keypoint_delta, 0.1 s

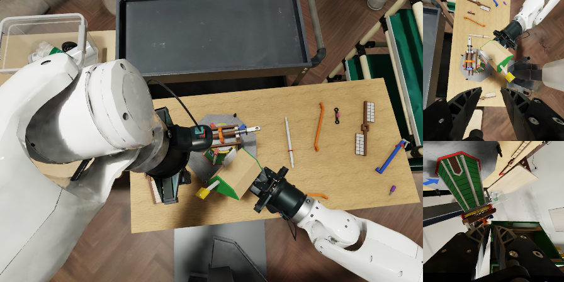R 84 629 85, -78 14 61, -61 -39 -69, 3. L -51 449 68, 24 97 -4, 15 -8 -99, 34. Camera 861, 0 97 24, 100 0 0

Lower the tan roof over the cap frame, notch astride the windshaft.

R470512490499500498504509502 L483511499527491496510499501
